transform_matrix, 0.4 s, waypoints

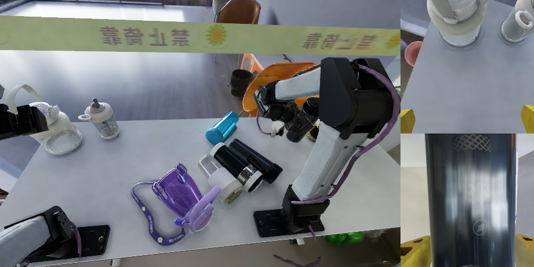R 315 -470 120, -1 -96 -28, 100 -1 -1, 67. L 184 378 236, 46 17 -87, 35 -94 0, 93. Camera -95 -5 542, 64 -10 -76, -10 -99 5
right matrix: -0.011 1.000 -0.013 0.315 0.285 -0.010 -0.958 -0.470 -0.958 -0.014 -0.285 0.120; gripper: 0.067
left matrix: 0.818 0.347 0.458 0.184 0.304 -0.938 0.168 0.378 0.488 0.001 -0.873 0.236; gripper: 0.093

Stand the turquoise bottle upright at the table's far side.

right matrix: 0.000 1.000 -0.012 0.314 0.282 -0.011 -0.959 -0.470 -0.960 -0.004 -0.282 0.116; gripper: 0.094
left matrix: 0.814 0.349 0.464 0.184 0.302 -0.937 0.176 0.378 0.496 -0.003 -0.868 0.236; gripper: 0.094
